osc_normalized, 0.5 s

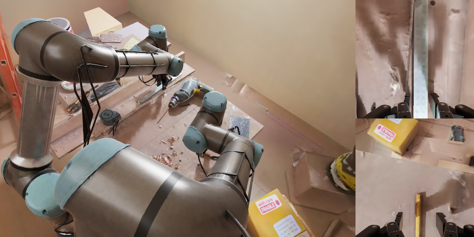R 523 79 26, 0 0 -100, -98 -19 0, 55. L 637 496 26, -1 -1 -100, -7 100 -1, 34. Camera 122 -180 852, 41 44 -79, 73 -68 0

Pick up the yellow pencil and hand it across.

[-0.001, 0.000, -0.028, 0.000, 0.000, 0.000, 0.66, -0.011, -0.009, 0.339, -0.001, -0.003, -0.009, 0.23]
